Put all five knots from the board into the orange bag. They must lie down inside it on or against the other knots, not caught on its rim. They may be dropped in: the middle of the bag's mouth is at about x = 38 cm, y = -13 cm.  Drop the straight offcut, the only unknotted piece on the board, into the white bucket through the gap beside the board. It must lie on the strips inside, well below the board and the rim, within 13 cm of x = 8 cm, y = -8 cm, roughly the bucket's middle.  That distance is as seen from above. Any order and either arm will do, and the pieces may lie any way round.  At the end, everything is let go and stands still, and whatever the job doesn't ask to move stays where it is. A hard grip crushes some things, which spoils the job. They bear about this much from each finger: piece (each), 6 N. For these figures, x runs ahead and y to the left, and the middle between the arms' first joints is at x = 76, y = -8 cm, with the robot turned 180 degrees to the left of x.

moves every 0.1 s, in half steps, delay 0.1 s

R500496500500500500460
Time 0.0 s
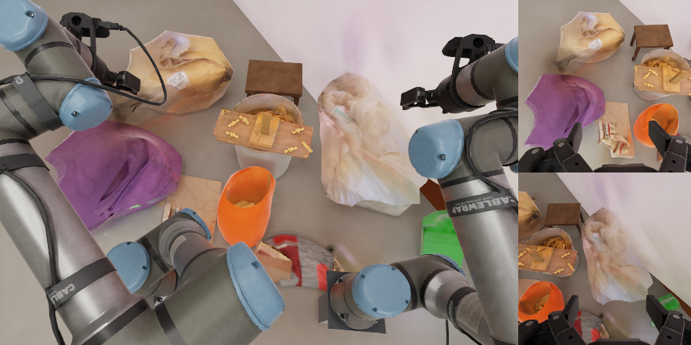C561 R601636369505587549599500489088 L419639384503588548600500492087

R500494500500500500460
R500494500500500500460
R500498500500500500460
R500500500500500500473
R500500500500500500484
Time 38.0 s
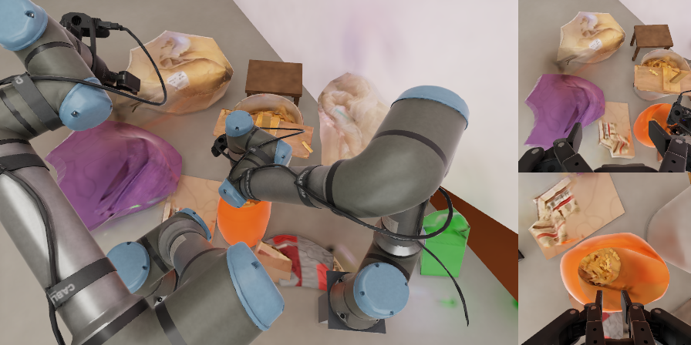C561 R493739375500600500559500581027 L419639384503588548600500492087

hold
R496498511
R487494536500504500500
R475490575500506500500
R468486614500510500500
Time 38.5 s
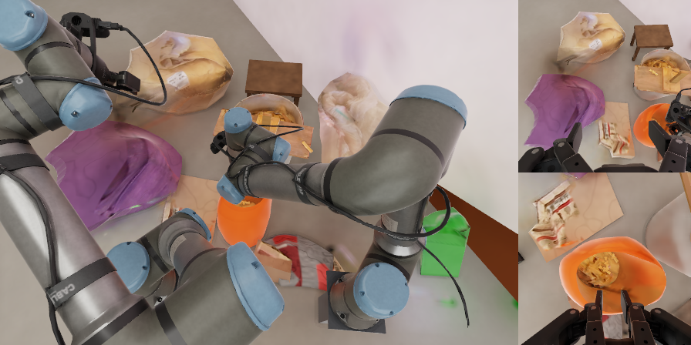C561 R491737381500600500560500580027 L419639384503588548600500492087

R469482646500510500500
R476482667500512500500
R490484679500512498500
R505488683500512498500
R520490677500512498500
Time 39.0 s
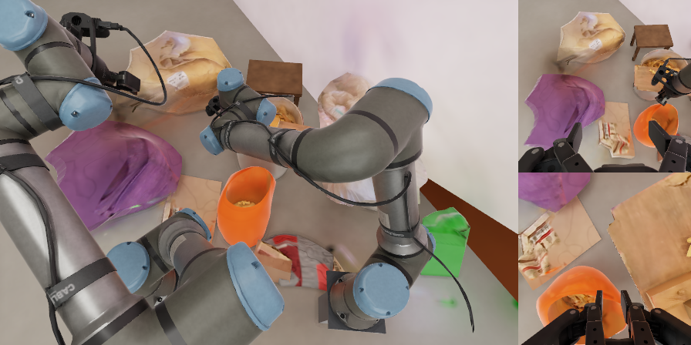C561 R486732418500600500567500574027 L419639384503588548600500492087

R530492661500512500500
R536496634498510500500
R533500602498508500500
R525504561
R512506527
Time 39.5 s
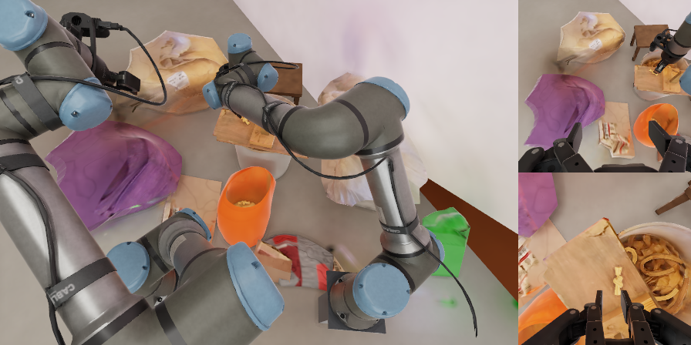C561 R492730447500600500572500569027 L419639384503588548600500492087

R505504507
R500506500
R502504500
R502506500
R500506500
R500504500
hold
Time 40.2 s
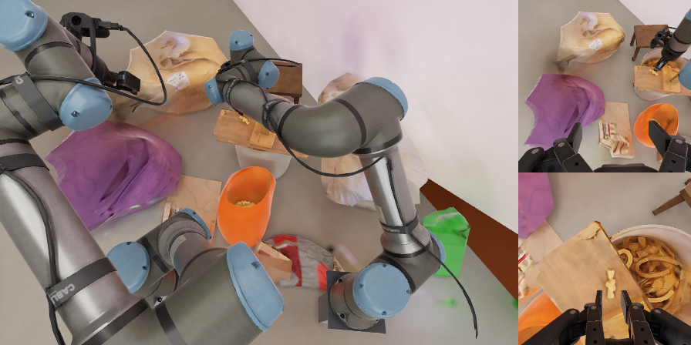C561 R493731448500600499572500569027 L419639384503588548600500492087

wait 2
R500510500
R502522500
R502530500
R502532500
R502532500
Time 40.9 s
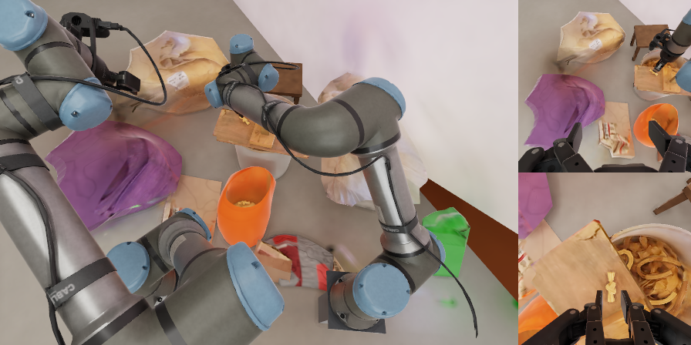C561 R493735448500600499572500569027 L419639384503588548600500492087

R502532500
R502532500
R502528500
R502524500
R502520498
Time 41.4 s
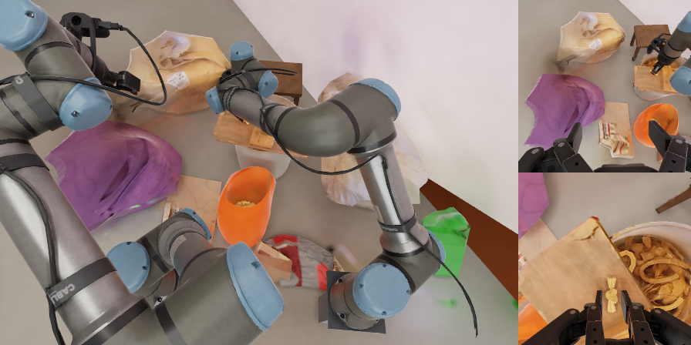C561 R493741448500600499572500569027 L419639384503588548600500492087

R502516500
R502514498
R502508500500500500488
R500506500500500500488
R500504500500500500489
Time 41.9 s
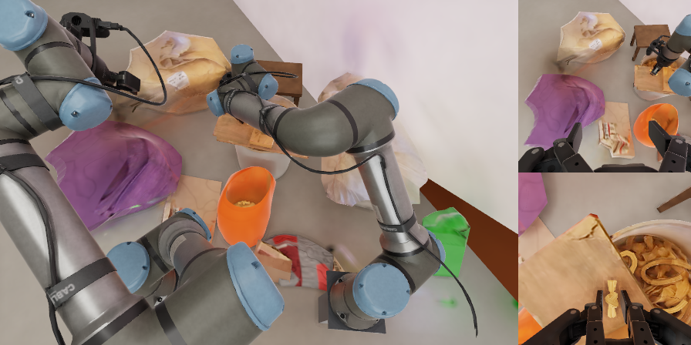C561 R493743448500600500572500569016 L419639384503588548600500492087

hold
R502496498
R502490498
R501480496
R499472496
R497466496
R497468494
